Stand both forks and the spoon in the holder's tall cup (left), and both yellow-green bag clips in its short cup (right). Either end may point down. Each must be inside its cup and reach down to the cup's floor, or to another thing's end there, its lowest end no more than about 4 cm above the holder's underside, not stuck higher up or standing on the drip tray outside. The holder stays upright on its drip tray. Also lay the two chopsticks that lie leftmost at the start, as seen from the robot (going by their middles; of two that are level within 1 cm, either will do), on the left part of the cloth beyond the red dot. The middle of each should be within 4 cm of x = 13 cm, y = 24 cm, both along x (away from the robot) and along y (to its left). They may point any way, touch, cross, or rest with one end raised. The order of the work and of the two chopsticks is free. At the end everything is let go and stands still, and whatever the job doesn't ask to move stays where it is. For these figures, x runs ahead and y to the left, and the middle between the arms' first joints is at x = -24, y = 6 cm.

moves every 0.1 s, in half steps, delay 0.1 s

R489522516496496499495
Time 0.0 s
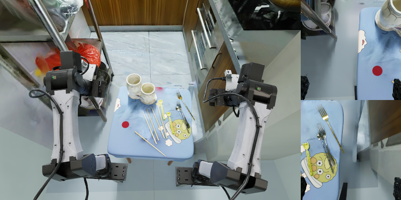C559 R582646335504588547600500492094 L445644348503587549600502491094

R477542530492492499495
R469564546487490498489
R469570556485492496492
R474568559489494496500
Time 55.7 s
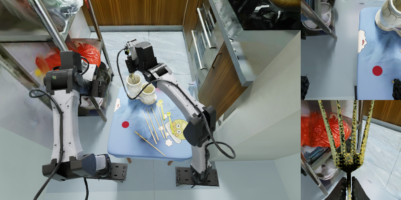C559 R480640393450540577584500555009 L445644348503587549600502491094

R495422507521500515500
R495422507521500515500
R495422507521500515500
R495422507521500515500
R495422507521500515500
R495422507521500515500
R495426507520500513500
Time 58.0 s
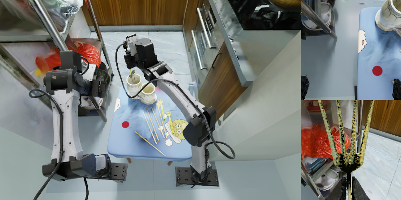C559 R479632394449532580584500554009 L445644348503587549600502491094

R500486500
R502516500502500502509
R502544500500500500500
R502578498496500499500
R505586493495500497500
R507546491
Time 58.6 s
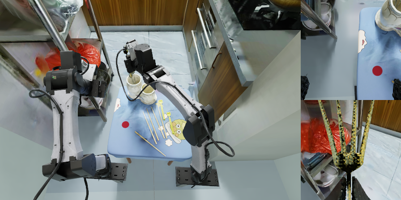C559 R479643395449536578584500554009 L445644348503587549600502491094

R506530489505500503500
R504528489507500505500
R506524489505500503500
R506532487
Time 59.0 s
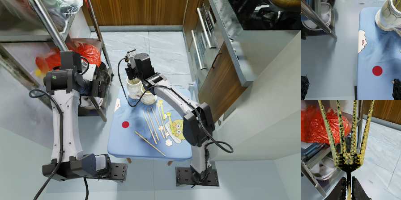C559 R479656395450540577584500554009 L445644348503587549600502491094

R506534489505500503500
R506534489
R506538489500500502500
R503534491
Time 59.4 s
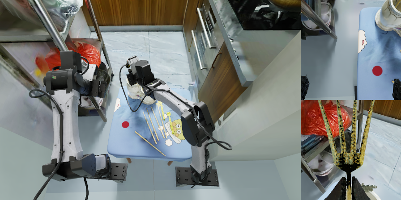C559 R479665395451541577584500554009 L445644348503587549600502491094

R503542491500500500500
R503536491
R503536491
R503544491
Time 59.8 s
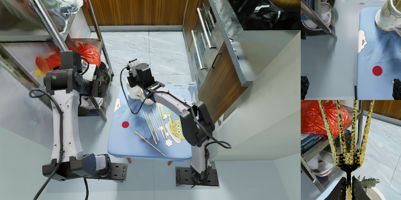C559 R480668394450539578584500554009 L445644348503587549600502491094

R505552491
R503544491495500497500
R503542493495500497500
R503544493493500495500
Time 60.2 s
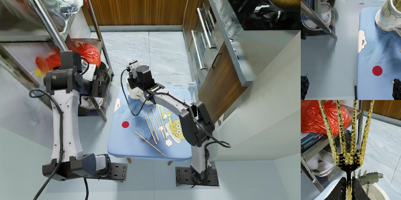C559 R480671394450538578584500554009 L445644348503587549600502491094

R503552493493500495500
R505558491493500495500
R505562491491500495500
R505556491493500495500
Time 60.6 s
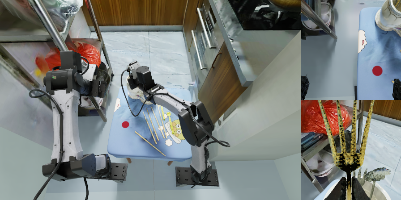C559 R480672394450538578584500554009 L445644348503587549600502491094

R503544491493500495500
R503538491493498495500
R503536491493500495500
R503536491493500495500
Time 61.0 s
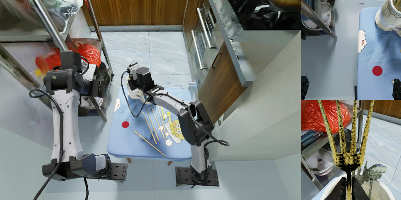C559 R480674394450539578584500554009 L445644348503587549600502491094

R503536491493500495500
R503536491493500495500
R505536493495500495500
R505536493495500495500
R505528495
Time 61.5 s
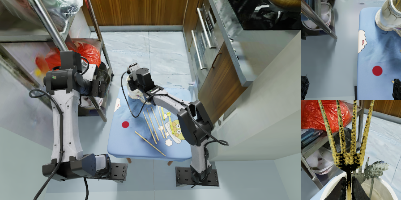C559 R480676393450540577584500554009 L445644348503587549600502491094

R504516497
R502510498
R502510498
R502510498
R502510498
R504510497
R504510497
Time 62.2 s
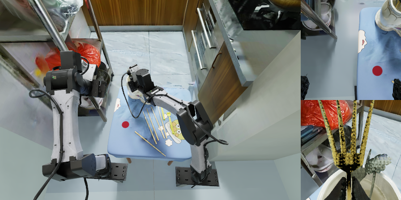C559 R480677393451541577584500554009 L445644348503587549600502491094

R502506500
R502504500
R502504500
R502504500
R502504500
R502504500
R502504500
R502504500
R502504500
R502504500500500498514
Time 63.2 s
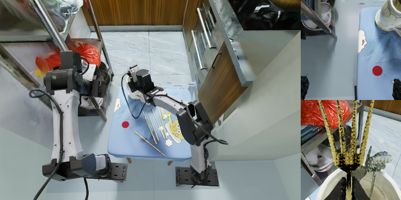C559 R480678393451541577584500554009 L445644348503587549600502491094

R502504500500500498513
R502504500498500500507
R502504500
R502504500
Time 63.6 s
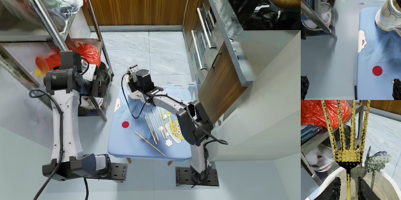C559 R480678393451541577584500554021 L445644348503587549600502491094

R500504498
R515496479489502496500
R529488458480506491500
R550486437467510487500
R567484417459512485500
R566482422461512486500
R573494427461512486500
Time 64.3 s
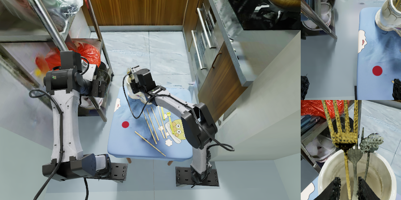C559 R485677387456552573586502551021 L445644348503587549600502491094

R583512429459514485500
R582516435461514484500
R590516434459516485505
R598516434459516485505
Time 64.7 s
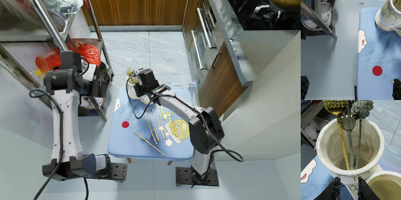C559 R492679379462566565588504547022 L445644348503587549600502491094

R595514437461516486500
R594514433461514486500
R593518425459514487500
R587516426459512489500
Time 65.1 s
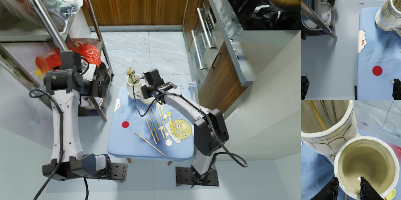C559 R504683374472577557592505539026 L445644348503587549600502491094

R588516422458512489506
R590516420456512489505
R582512421458510491500
R581512417460510493500
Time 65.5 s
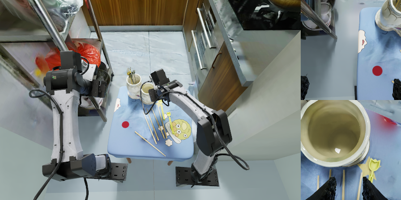C559 R516689368482587545595503531031 L445644348503587549600502491094

R580514413461510495500
R586516410461510495500
R562504424469506497500
R558510427465506496505
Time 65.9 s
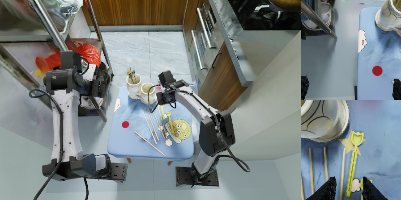C559 R527693362490594533597502524031 L445644348503587549600502491094

R560516427459506495505
R557518429461506495500
R554534438452508492500
R541550442445508489500
